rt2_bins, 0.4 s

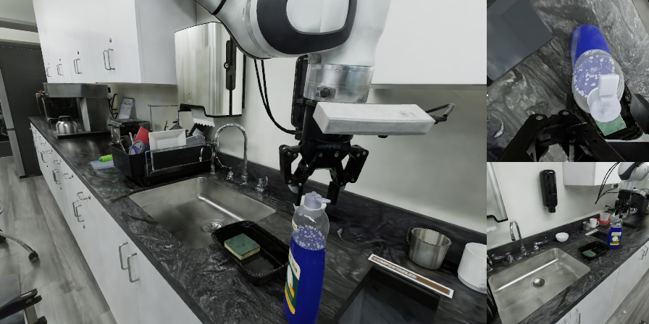R 593 -286 260, 7 10 -99, -81 58 0, 60. Camera 231 -472 437, 68 68 -28, 72 -70 3

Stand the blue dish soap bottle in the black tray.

0 128 128 128 128 128 128 196
